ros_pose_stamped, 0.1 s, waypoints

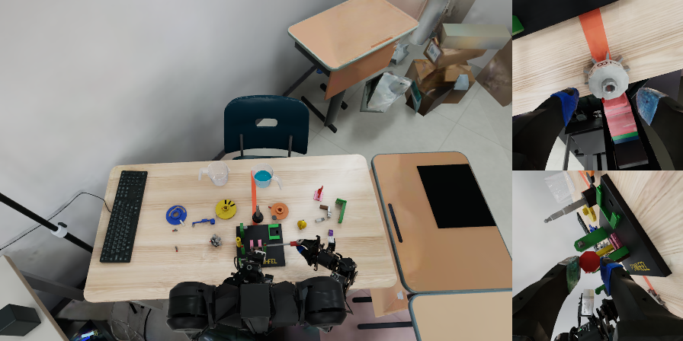R 250 -161 89, 58 74 -35, -50 -2 -87, 18. L 118 2 42, -2 -8 -100, -28 -96 8, 57. Camera -87 -10 1242, 50 0 -87, -3 -100 -2
right_pose: {position: {x: 0.2499, y: -0.1610, z: 0.0890}, orientation: {x: -0.708, y: 0.415, z: -0.078, w: 0.566}}
right_gripper: {position: 0.0181}
left_pose: {position: {x: 0.1179, y: 0.0022, z: 0.0422}, orientation: {x: 0.989, y: -0.140, z: -0.005, w: 0.041}}
left_gripper: {position: 0.0565}

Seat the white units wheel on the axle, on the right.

right_pose: {position: {x: 0.2503, y: -0.1609, z: 0.0892}, orientation: {x: -0.709, y: 0.412, z: -0.078, w: 0.567}}
right_gripper: {position: 0.0040}
left_pose: {position: {x: 0.1178, y: -0.0007, z: 0.0374}, orientation: {x: 0.990, y: -0.136, z: -0.003, w: 0.047}}
left_gripper: {position: 0.0550}
